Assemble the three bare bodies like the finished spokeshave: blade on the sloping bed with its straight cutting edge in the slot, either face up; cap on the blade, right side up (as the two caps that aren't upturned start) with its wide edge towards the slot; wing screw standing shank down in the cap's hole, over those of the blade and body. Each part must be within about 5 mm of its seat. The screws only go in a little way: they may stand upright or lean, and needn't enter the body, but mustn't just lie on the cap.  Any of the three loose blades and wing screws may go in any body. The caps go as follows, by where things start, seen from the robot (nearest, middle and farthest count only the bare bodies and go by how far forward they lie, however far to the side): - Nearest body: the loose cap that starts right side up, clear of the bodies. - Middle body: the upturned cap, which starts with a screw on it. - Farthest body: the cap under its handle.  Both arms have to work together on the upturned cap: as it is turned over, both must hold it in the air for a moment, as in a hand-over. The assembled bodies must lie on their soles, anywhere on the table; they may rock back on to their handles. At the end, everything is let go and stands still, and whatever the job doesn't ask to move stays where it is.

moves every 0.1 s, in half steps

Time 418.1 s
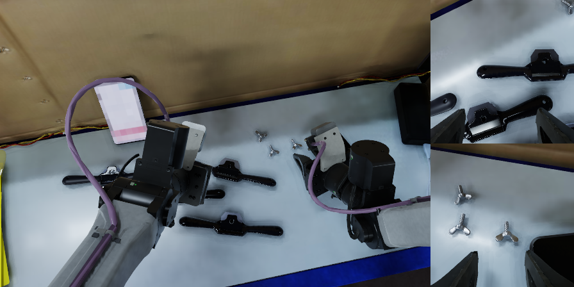C566 R546677324462558572589500546037 L485661308519585549595496470057

R505488515508512502500 L443484498527540481500
R506488511506510501500 L449480499529542482500
R504488511506506501500 L449480497531544482500
R502488511506506501500 L450480495532546482500
R500488510506504501500 L451482491531544482500
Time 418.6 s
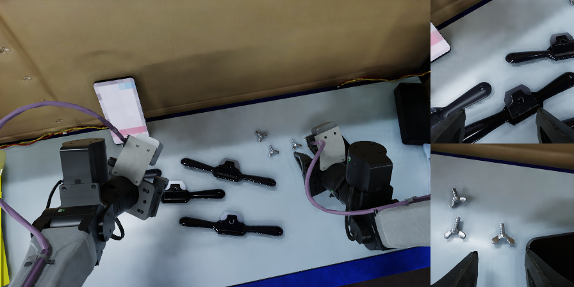C566 R547677325465557574590500543037 L468661305534577554589492456057

R500488508506504501500 L449480489532546482495
R498488508505502503500 L450480487532548482495
R498488508505502503500 L452488484529546482500
R498488508505502503500 L451494479527548481500
R498490508506502501500 L449488481529548480500
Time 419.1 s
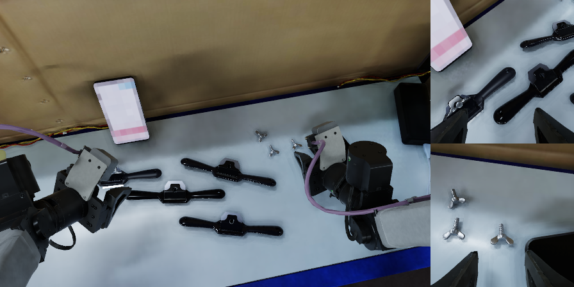C566 R547677325465557574590500543037 L452659301549566557579493439053

R498490508506502501500 L451482481529546480500
R499490506 L459482481527542479500
R499494504 L474484478523538478500
R499494504 L482486478521532478500
R499494504 L488488479517526477500
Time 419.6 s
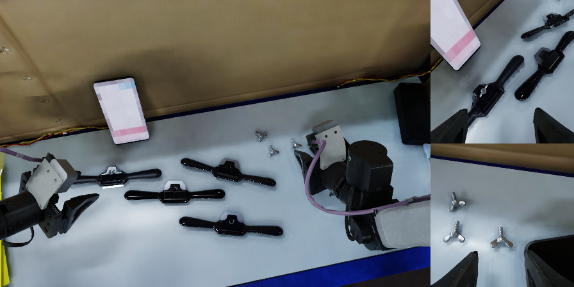C566 R547676326465556575590500543037 L440658298562557553566498425053

R499494504 L492488482515520479500
R499494504 L495486487512516480500
R499494504 L494486489512512480500
R499496504 L493488492511510480500
R501496504 L492490492509508479500
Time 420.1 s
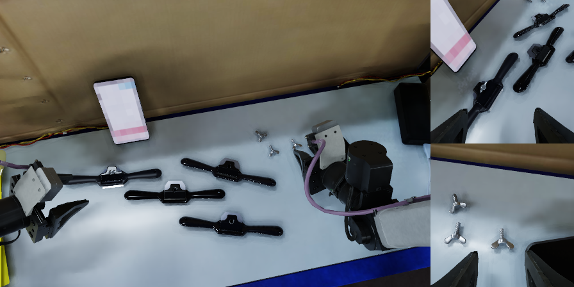C566 R546676326465555575590500543037 L437658296569553550559501419053

L492492492506506481500
L495490495506504481500
L499490496506502481500
L502490498504500482500
L504492501502498482500
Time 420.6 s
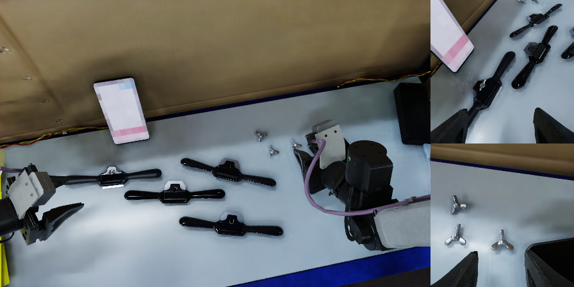C566 R546676326465555576590500543037 L436658295571551548555502417053

L503492503502498482500
L501492504502496482500
L501492504501496484500
L501494504501496484500
L501494504501496484500
L501494504501496484500
L501494504501496484500
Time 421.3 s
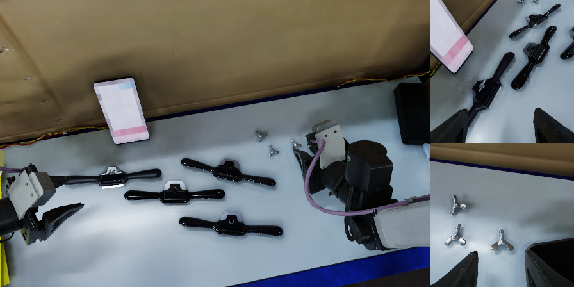C566 R546676326465555576590500543037 L436657295571551548555502417053

L501494504501496484500
L502494502501496486500
L500494500501498488500
L500494500502498492500
hold
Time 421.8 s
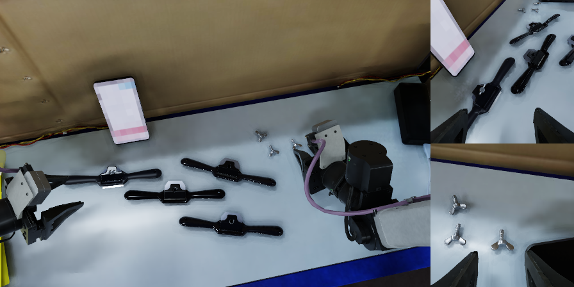C566 R546676326465555576590500543037 L435657295574546549556499417053

hold
hold
hold
hold
hold
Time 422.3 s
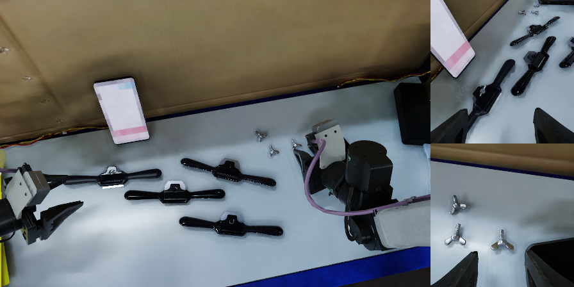C566 R546676326465555576590500543037 L435656295574545550557499418053

hold
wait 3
R496506507500498500500
R493510513500496500500
R491518521500494500500
R490514527502492500500
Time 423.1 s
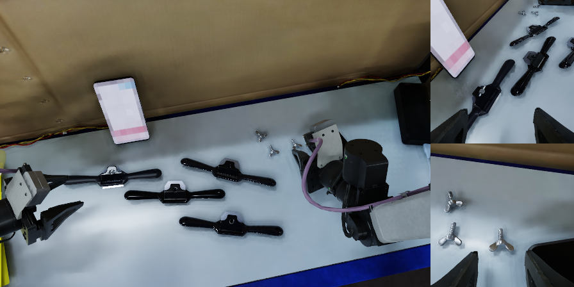C566 R546679327465557574590500543037 L435656295574545550557498418053

R487512524504490501500
R489508520506490501500
R491506512506492501500
R492506508506494499500
R494508507504494499500
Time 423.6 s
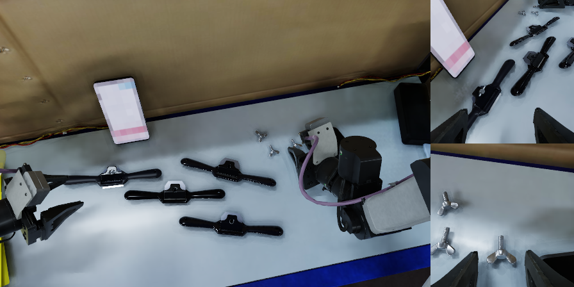C566 R545682330462556574589501545037 L435656295574545550557498418053

R496506507504494499500
R495508505
R498508502
R498508500
R498506500
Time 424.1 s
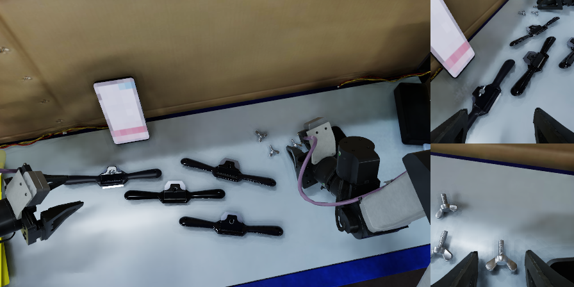C566 R544683331461554575589501545037 L435656295574545550557498418053

R500506498
R500506498
R500506498
R500506498
R500506498
R500506498
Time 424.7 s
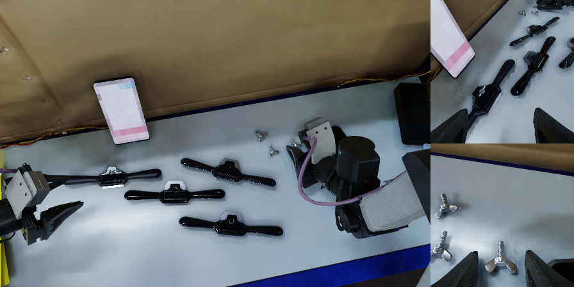C566 R544683331461554575589500546037 L435656295574545550557498418053

R499506496
R499506496
R499506496
R501504496
R501504496
R501504496
R501504496
R501504496
R501504496
R501504496
R501504496
R501504496
R501504496
R501504496
R501504496
R501504496
R501504496
R500502498
R500500500
R500500500498502500495
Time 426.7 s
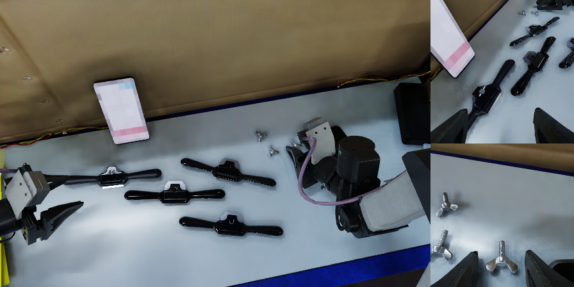C566 R544683331460554574588500547036 L435656295574545550557498418053

R500500500498502500495
R500498500498502500491
R500496500500502500491
R500496500500502500491
R502496500500502500491
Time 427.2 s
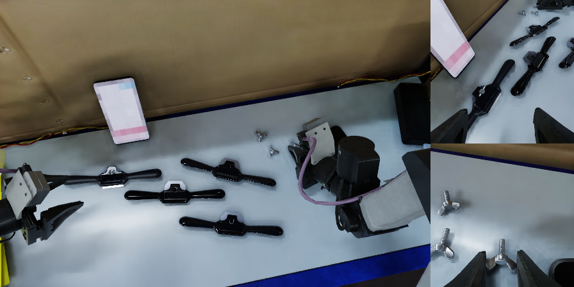C566 R544684331460555573588500548024 L435656295574545550557498418053

R502496502500502500491
R502496500500502500495
R500496502500502500495
R500496502500502500495
R502496500500502500506
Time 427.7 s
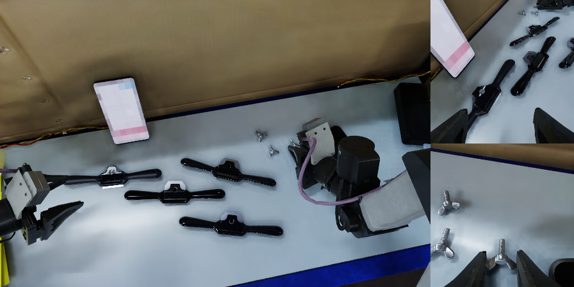C566 R544684331460555573588500548024 L435656295574545550557498418053

R502496502
hold
R502496502
hold
R502496502
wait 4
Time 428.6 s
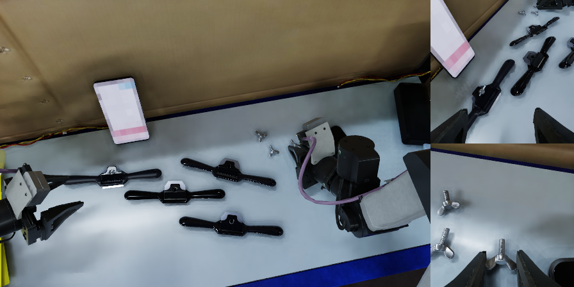C566 R544684331460555573588500548024 L436656295574544550557498418053

hold
hold
hold
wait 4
R500488500
R500476500
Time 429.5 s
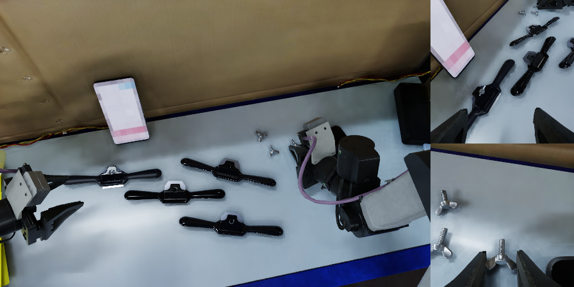C566 R544683331461556573589500546024 L436656295574544550557498418053

R498450500
R496426501
R493414496500498500500
R490420492492500500500
R479452475476506497500
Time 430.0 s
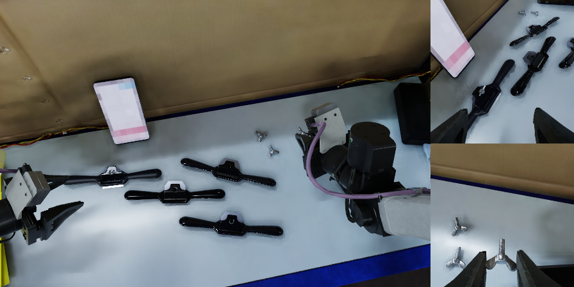C566 R545669331463554575589499545024 L436656295574544550557498418053

R466482460460510493500
R461508444448512493500
R466518439443518490500
R472518439443522490500
R472514439443522490500
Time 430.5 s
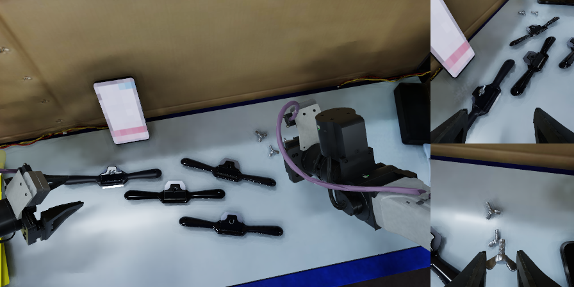C566 R536666324469573561592506540024 L436656295574544550557498418053

R474510439445524490500
R474508439445524490500
R473512435445524488500
R472520432441524487500
R473524429439524487500
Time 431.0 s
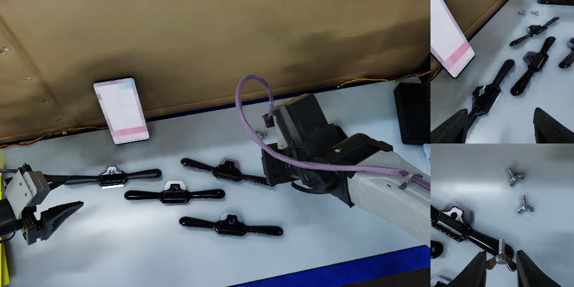C566 R528664315479589539596511526024 L436656295574544550557498418053

R473522429441522487500
R473520429441522487500
R471518426441522487500
R467516425441522489500
R466516423441522489500
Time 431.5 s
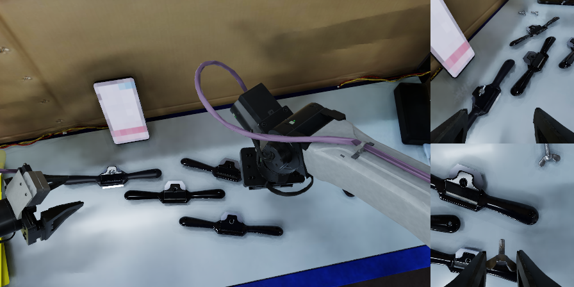C566 R520666304491599510599509509024 L436657295574544550557498418053

R467516425441520489500
R471516428445518490500
R477514438453516492500
R482512441459514493500
R484508450464512494500
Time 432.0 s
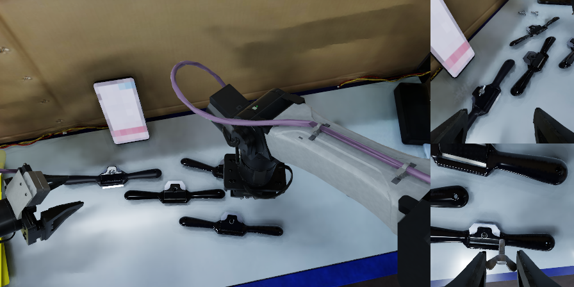C566 R515668296495599486600505497024 L436657295574544550557498418053

R483508455468510495500
R484508462470508496500
R485508464472506496500
R490508469476504497500
R490508469478504497500
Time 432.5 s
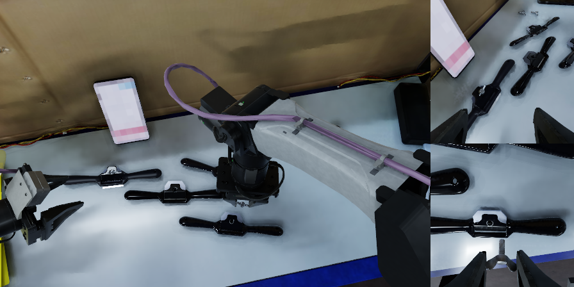C566 R513668292495597476600503492024 L436657295574544550557498418053

R488508469476504497500
R488508471478502497500
R491508476482502496500
R497506477486500497500
R498504481488500497500
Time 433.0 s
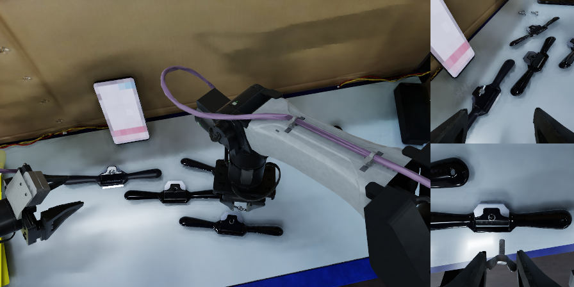C566 R512669290496596471600501491024 L436657295574544550557498418053

R498506483488500499500
R498506483488500499500
R498506483488500499500
R498506483488500497500
R497506485490500498500
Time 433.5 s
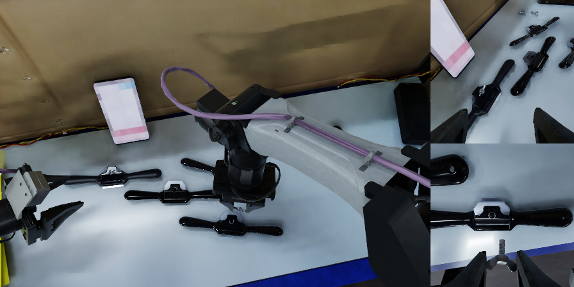C566 R511669290496595470600502490024 L436657295574544550557498418053

R499506487492500498500
R499504487492500498500
R498504489492500498500
R498504489492500498500
R498504489494500499500
R498504489494500499500
R498504489494500499500
R498504489494498499500
R498504489494498499500
R498504489494498499500
R498504489494498499500
R498504489494498499500
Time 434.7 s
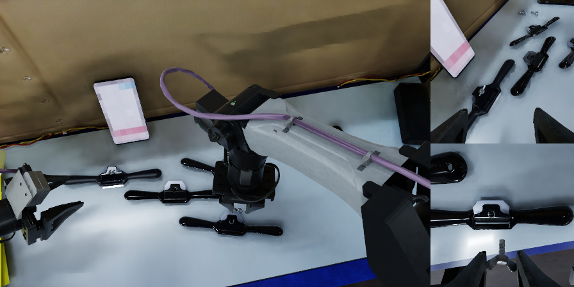C566 R511669289496595469600501490024 L436657295574544550557498418053

R498504491494500499500
R499504494
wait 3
R498506498
R497512497
R493524496
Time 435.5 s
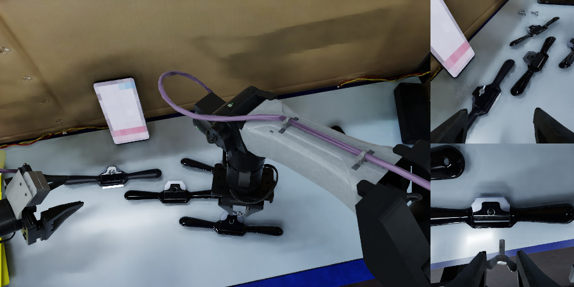C566 R511670288497594467600500490024 L436657295574544550557498418053

R489532495
R489536495
R491534496
R493530496
R492528500
